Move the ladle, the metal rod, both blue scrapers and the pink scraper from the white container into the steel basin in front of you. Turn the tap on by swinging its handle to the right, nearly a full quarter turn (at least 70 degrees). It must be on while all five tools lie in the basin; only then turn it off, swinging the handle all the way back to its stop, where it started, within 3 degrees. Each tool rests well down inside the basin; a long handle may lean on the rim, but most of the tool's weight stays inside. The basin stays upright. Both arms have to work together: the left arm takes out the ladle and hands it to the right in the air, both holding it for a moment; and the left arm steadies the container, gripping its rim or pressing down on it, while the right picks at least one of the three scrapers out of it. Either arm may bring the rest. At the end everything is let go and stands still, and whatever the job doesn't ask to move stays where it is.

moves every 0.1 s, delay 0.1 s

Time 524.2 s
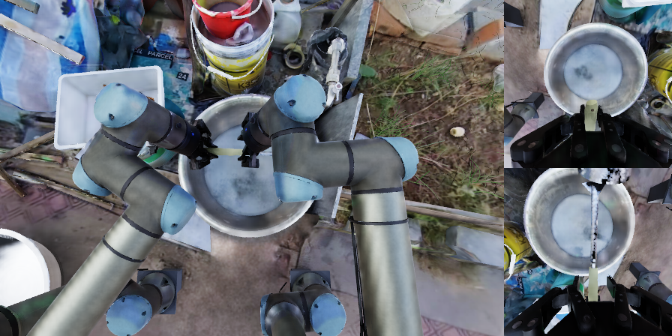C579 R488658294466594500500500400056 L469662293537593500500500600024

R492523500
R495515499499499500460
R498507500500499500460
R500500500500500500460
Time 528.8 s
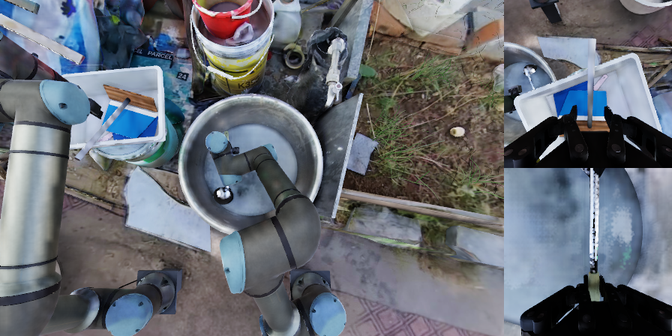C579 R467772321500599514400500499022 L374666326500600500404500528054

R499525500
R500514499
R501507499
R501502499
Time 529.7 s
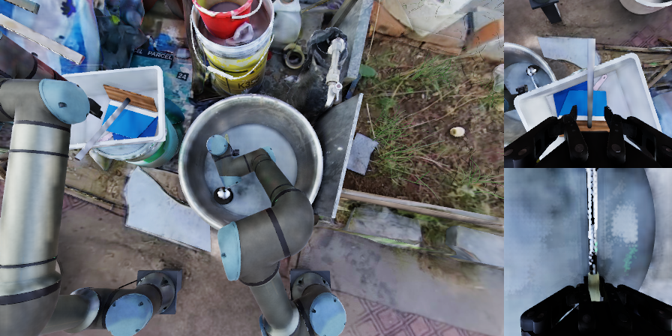C579 R466780322500599514400500501022 L373666326501600500404501528054

R500499499500500500523 L499520499
R500498500500500500515 L499528499
R501491500 L499534499
R502483501 L499536499
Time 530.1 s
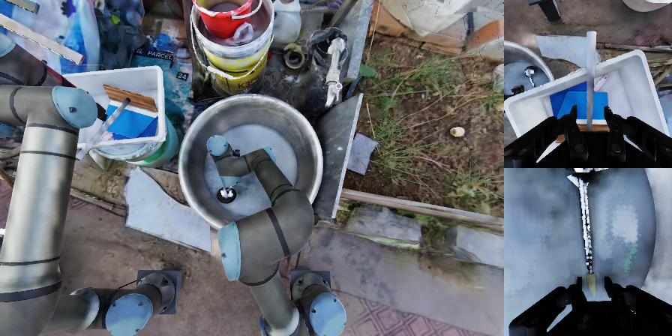C579 R466780321501599514400500501045 L373674326501600500404501527054

R504464501 L499532499
R506452501 L499528499
R507440501 L499523499
R507439501 L500524499
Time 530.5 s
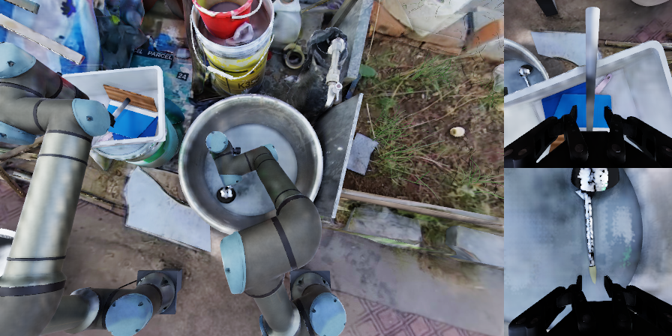C579 R468768321501599514400500501046 L373685326501600500404500527054

R510438500 L500515499500500501460
R512439500 L500507500500500501460
R521438497500502501500 L500501500500500500460
R528437493500504501500 L501500500500500500460
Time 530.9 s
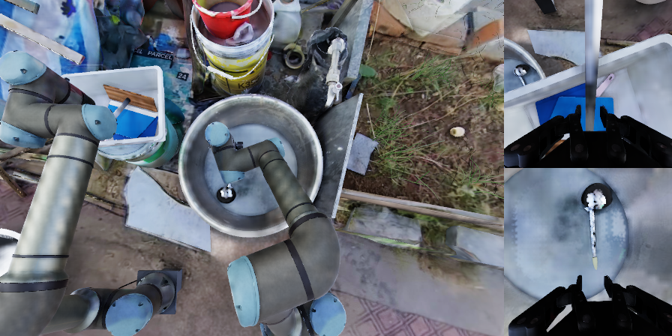C579 R472746321500599514400500501046 L372690326500600500404500527032

R541436488499506500500 L501500500500500500475
R548437484499506500500 L500500500500500500482
R534460489500504500500 L501500500500500500482
R514482496 L501500500500500500482
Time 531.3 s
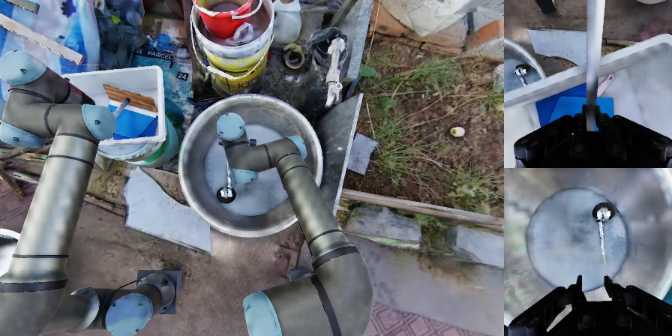C579 R486725316501599512400500507046 L372690326500600500404500527018

hold
hold
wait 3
R502490500500501500500 L500494500
R504481500499503500500 L500487500502500500490
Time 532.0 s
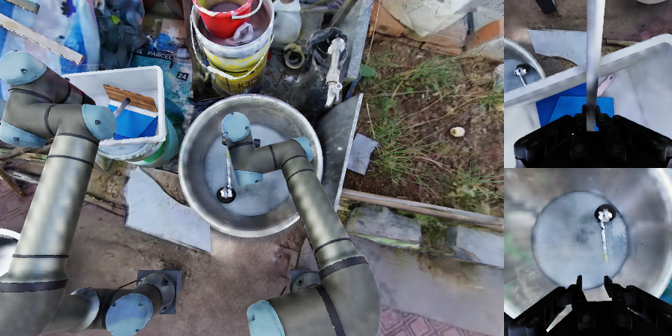C579 R488722316501599513400500508046 L373690326500600500404500527018

R508456500499506500500 L500470500504500499490
R512439500499509500500 L500457500506500498490
R515424500499511500500 L500447500506500498490
R516423500499511501500 L500445500506500498490
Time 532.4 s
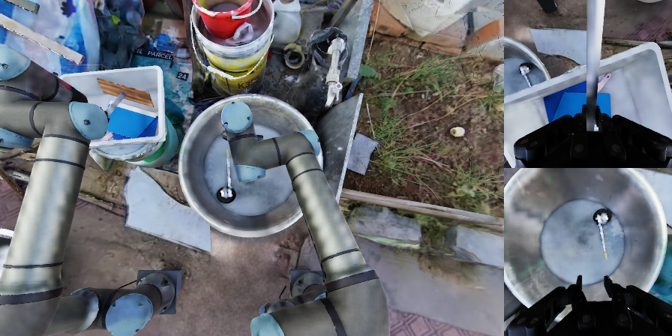C579 R490706315502599511401500516046 L373679326501600505404500527018

R520424501499511501500 L506450499506500498490
R525428501499511501500 L511456499506500498490
R533437503499511500500 L530470496505498499490
R538443503500510500500 L546478494505497499490
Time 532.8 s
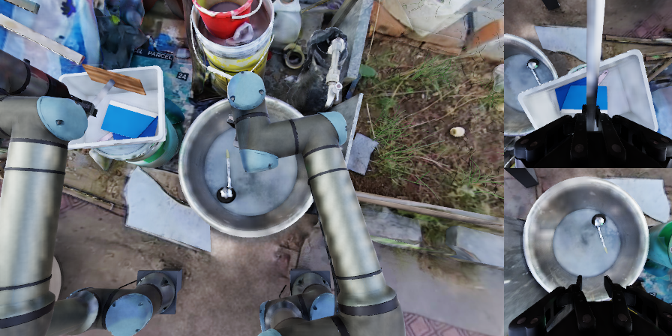C579 R498680316503600509404500530046 L376662326503599512404500527018

R544452504500509500500 L564492491504496499490
R547457503500508500500 L570499491504497499490
R553465504500508500500 L575504491503497500490
R556469505500507500500 L575504490503496500490
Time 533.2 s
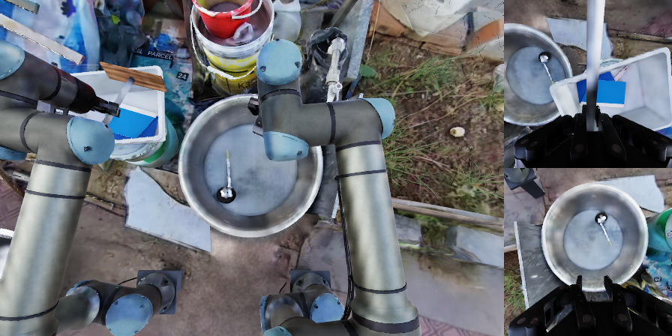C579 R514663317504600508408500540046 L398660323504599517403500523018

R561472506500507500500 L575504490503496500490
R563473506500507500500 L575504490503496499490
R565474505501508500500 L574504491503496499490
R565474505501508500500 L574504490503496499490
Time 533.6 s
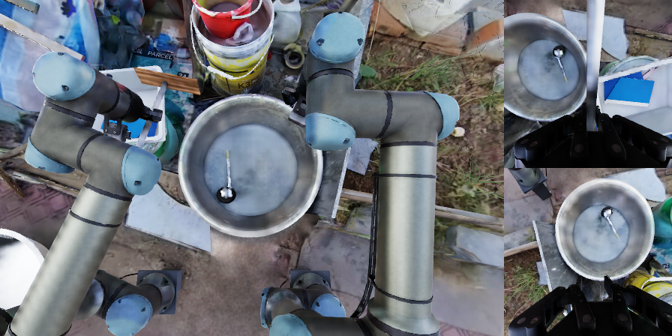C579 R536653319505600507413501549046 L426661319503598520402500518018

R562475505500507500500 L573506490503496500490
R560476506500506501500 L572508491503496500490
R544484505500505501500 L567514492503496500490
R531488503500503500500 L563519493503497499490
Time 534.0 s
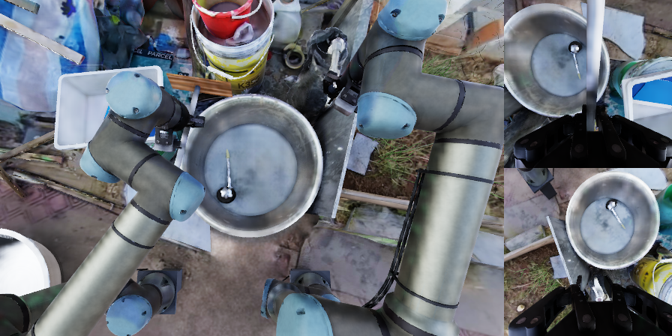C579 R558644321505600507417500556046 L453664315503597524401499513018

R513495501 L556527493503497499490
R507498500 L551532495502497500490
L544540495502497500490
L539545496503498500490
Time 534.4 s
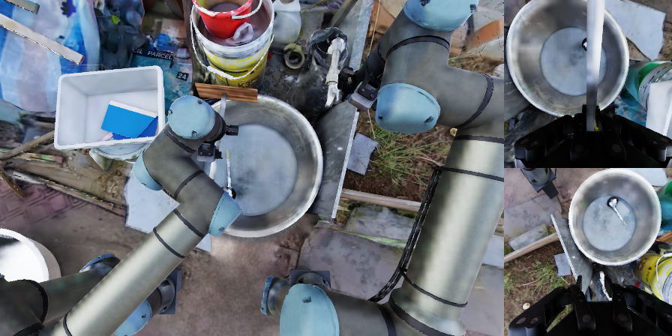C579 R564642321505600507418500558046 L473673313502596528400500509018

L532554497503498500490
L528558498503498500490
L521565499503498500490
L517569499503498500490
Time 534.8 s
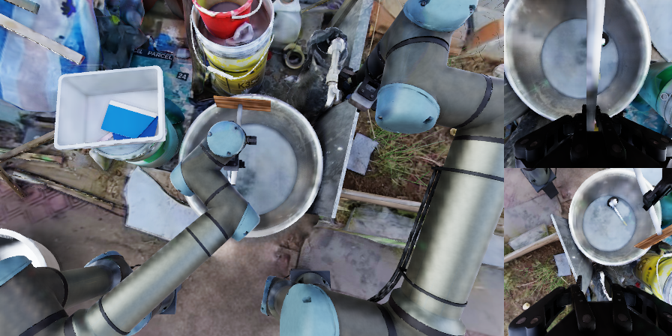C579 R564642321505600507418500558046 L485693312502595531400500506018

L512574500503498500490
L512575500503499500490
L511576500503499500490
L512575500503499500490
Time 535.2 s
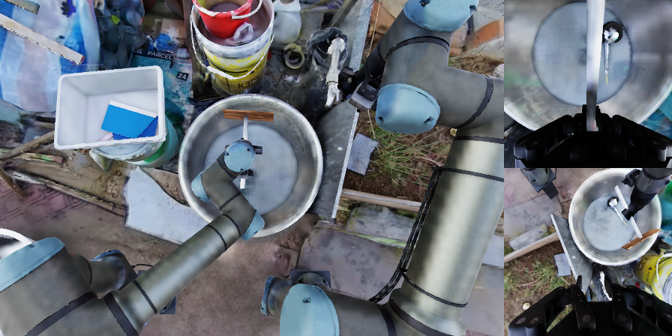C579 R564642321505600507418500558046 L490719312501594535400500504018

L511576500503498500490
L511576500503498500490
L511576500503499500490
L511575500503499500490
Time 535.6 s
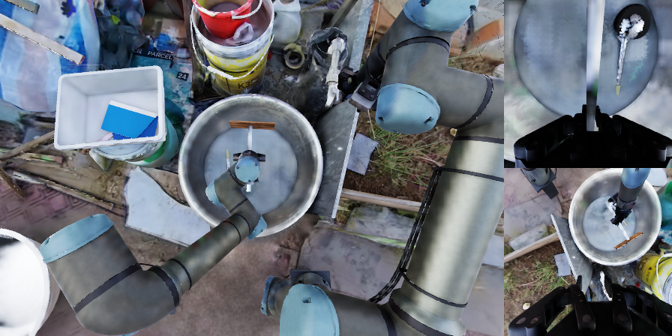C579 R564642321505600507418500558046 L494747312501592539400500502018

L510571500503499500490
L509567500
L506549500
L503533500
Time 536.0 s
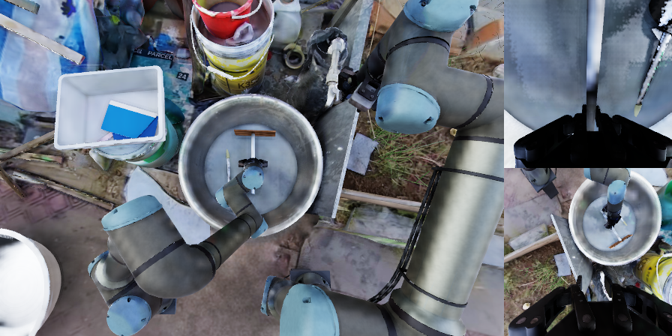C579 R564642321505600507418500558046 L498772312501591542400500501018

L501521500
L500521500
L500514501
L500506501
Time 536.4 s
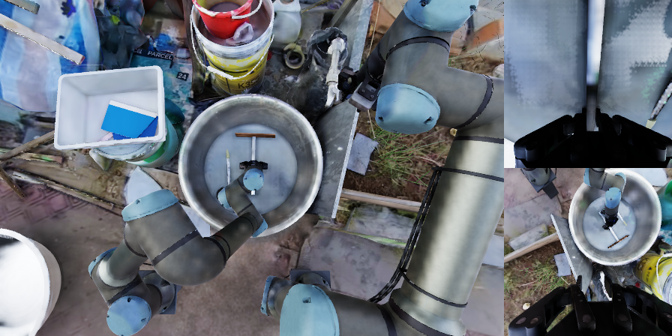C579 R564642321505600507418500558046 L498781312501591542400500501018

hold
hold
hold
L500500500501500500522
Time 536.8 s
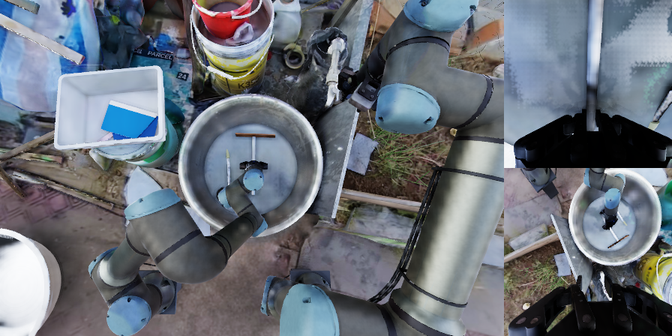C579 R564642321505600507418500558046 L498782312501591542400500501018

L500500500501500500522
L500499500501500500522
L500500499500500500515
L499493499498500500500
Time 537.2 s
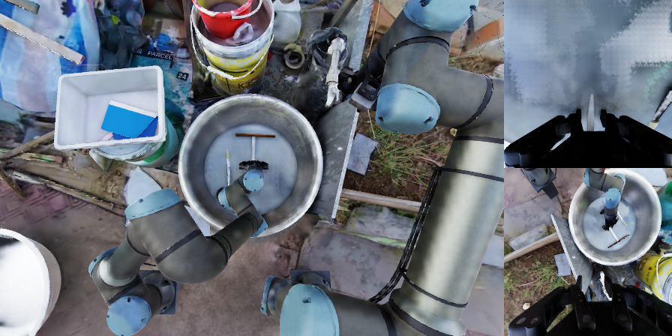C579 R564642321505600507418500558046 L498782312501590543400500501038

L498486499497500500500
L496468500494501499500
L496456500492502499500
L494444500490502498500
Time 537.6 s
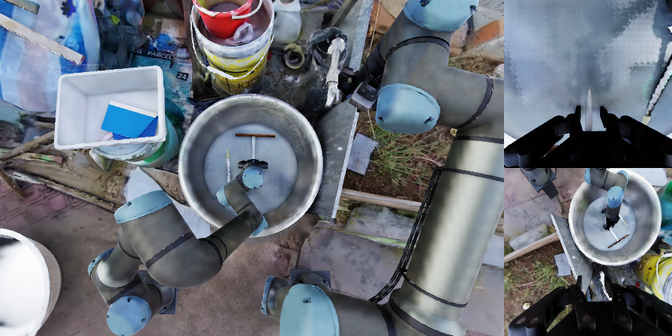C579 R564642321505600507418500558046 L497775312501593538400500502039

L493442500489502499500
L488434502490502498491
L486429503492502499491
L482424503494501498491
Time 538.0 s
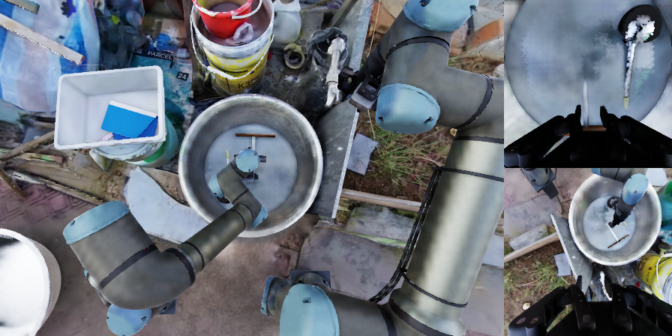C579 R564642321505600507418500558046 L494754312503597525400502505035

L481423503494501499500
L479422504494501499500
L480421504494502499500
L479422504495501499500
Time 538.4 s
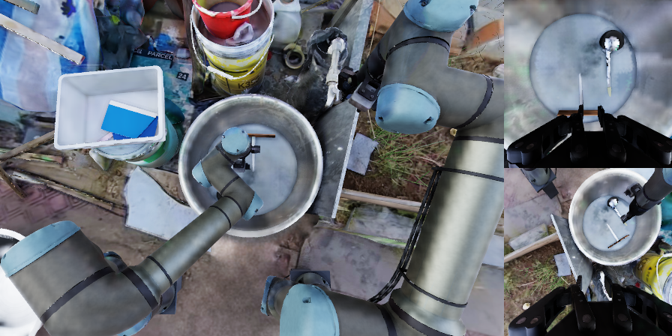C579 R564642321505600507418500558046 L487726313504598517400503506030

L479422504495501499500
L479423504495501499500
L479423504494501499500
L475428505494501498500
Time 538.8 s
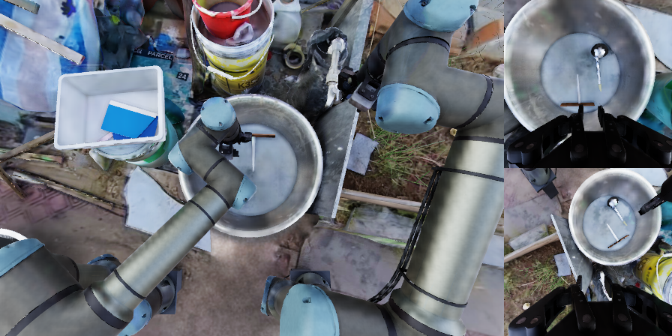C579 R564642321505600507418500558046 L479698314505599510400504507030

L472432506495501498500
L466441508496502497500
L462447509496502497500
L455457512497502497500
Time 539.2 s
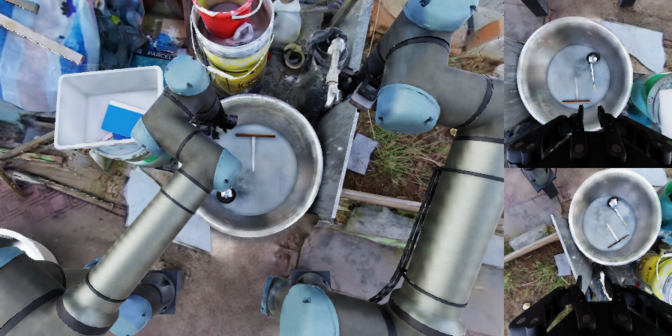C579 R564642321505600507418500558046 L469675317508600503401507509030

L451462513497501496500
L445473516498501496500
L441478518498502495500
L435488520498502495500
